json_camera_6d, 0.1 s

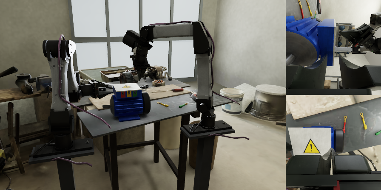R -20 -92 1130, -16 62 77, 96 -7 26, 0. L -165 -31 1097, 87 -14 47, -1 -96 -28, 30. Camera 484, 0 -95 -32
{"right": {"position": [-0.020, -0.092, 1.130], "rotation": [-0.213, -0.781, 0.587, 0.964, -0.070, 0.256], "gripper": 0.000}, "left": {"position": [-0.165, -0.031, 1.097], "rotation": [-0.493, -0.236, 0.837, -0.009, -0.961, -0.276], "gripper": 0.030}}

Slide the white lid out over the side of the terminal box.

{"right": {"position": [-0.016, -0.070, 1.136], "rotation": [-0.236, -0.755, 0.612, 0.966, -0.113, 0.233], "gripper": 0.000}, "left": {"position": [-0.165, -0.038, 1.105], "rotation": [-0.522, -0.256, 0.814, -0.001, -0.954, -0.300], "gripper": 0.030}}
